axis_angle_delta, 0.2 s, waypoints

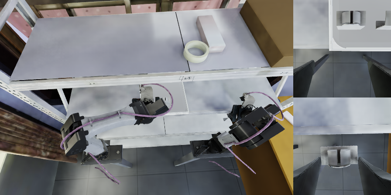R 177 -492 19, 64 3 -77, -2 -100 -5, 60. L 201 51 135, 70 1 -72, 0 -100 -1, 86. Camera -120 50 884, 47 -1 -88, -5 -100 -2

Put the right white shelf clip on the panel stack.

right position: -1.0 1.9 1.8; rotation: -0.79 0.59 0.14 3.9; gripper: 1.9
left position: -1.3 4.0 -0.3; rotation: 0.49 0.87 -0.05 1.0; gripper: 8.7
